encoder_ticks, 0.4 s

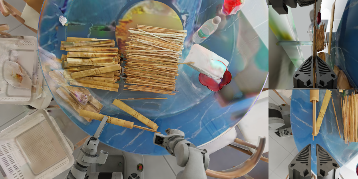R joints 89 -52 -151 -100 45 -37 62, 495 -349 135, 1 3 -100, 97 -24 0, 22. L joints 60 21 32 -120 81 12 -10, 571 -40 139, 90 -43 0, 0 0 -100, 11. Camera 667 -175 1007, 6 -1 -100, 1 -100 1
3062,1455,331,916,2558,1631,2754,22,2736,2281,2416,682,2970,2189,1936,11

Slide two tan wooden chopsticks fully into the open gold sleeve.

3040,1483,347,916,2593,1616,2726,7,2736,2281,2416,682,2970,2189,1936,6
